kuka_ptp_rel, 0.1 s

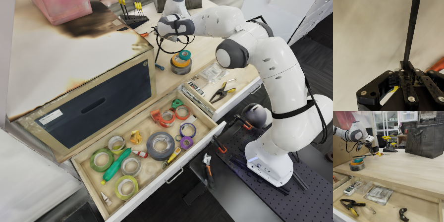R joints -3 56 -5 -62 6 141 41, 868 -99 66, 40 -4 -92, 72 63 29, 10. Camera 72 540 800, 41 -35 -84, -65 -76 0

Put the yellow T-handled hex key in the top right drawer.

PTP_REL {A1 0.07, A2 -1.96, A3 -0.51, A4 -1.70, A5 -0.33, A6 -0.60, A7 0.82}
GRIP(0.5)
